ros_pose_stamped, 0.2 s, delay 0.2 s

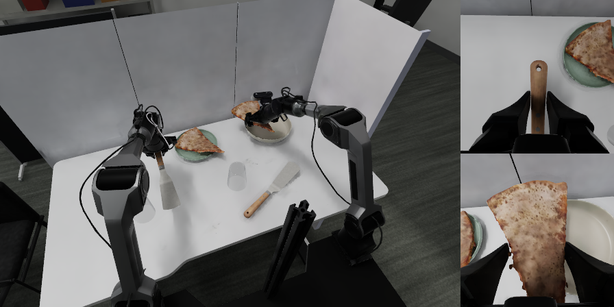R 548 -221 95, 61 12 -78, 3 -99 -13, 86. L 471 196 122, 31 2 -95, 3 -100 -1, 23. Camera -201 155 822, 63 -22 -75, -33 -94 0
right_pose: {position: {x: 0.5480, y: -0.2206, z: 0.0946}, orientation: {x: -0.944, y: 0.005, z: -0.322, w: 0.067}}
right_gripper: {position: 0.0862}
left_pose: {position: {x: 0.4714, y: 0.1964, z: 0.1223}, orientation: {x: -0.987, y: -0.017, z: -0.157, w: 0.005}}
left_gripper: {position: 0.0232}

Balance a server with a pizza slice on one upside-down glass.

right_pose: {position: {x: 0.5279, y: -0.1764, z: 0.0985}, orientation: {x: -0.947, y: -0.032, z: -0.310, w: 0.077}}
right_gripper: {position: 0.0829}
left_pose: {position: {x: 0.4649, y: 0.2422, z: 0.1494}, orientation: {x: -0.980, y: -0.097, z: -0.170, w: 0.031}}
left_gripper: {position: 0.0201}
